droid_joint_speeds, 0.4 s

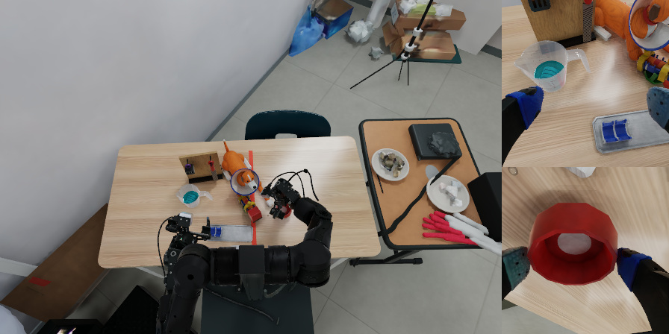R joints 48 18 -73 50 44 24 -71, 299 -140 43, -8 -13 -99, 86 -50 0, 72. L joints 48 -20 -23 123 -27 -18 17, 224 213 202, 86 -19 -47, -21 -98 1, 88. Camera -122 -6 1276, 46 1 -89, -2 -100 -1

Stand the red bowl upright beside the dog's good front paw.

[-0.04, -0.03, 0.12, -0.02, -0.11, 0.05, -0.04, 0.66, -0.01, 0.00, 0.01, 0.01, 0.01, 0.00, 0.01, 0.06]
